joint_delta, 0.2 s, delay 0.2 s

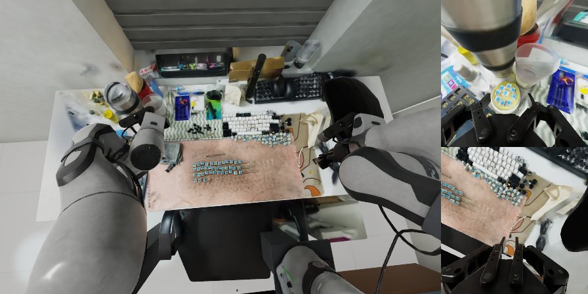R joints -4 -5 -11 -158 -2 153 -41, 375 -456 150, -1 0 -100, 46 -89 -1, 27. L joints 109 -55 -134 -129 13 188 -85, 578 189 31, 54 25 -80, 44 -90 1, 88. Camera 320 -65 714, 21 -5 -98, -7 -100 4

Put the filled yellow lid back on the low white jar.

R500500500500500500500499 L320646624375510421516501
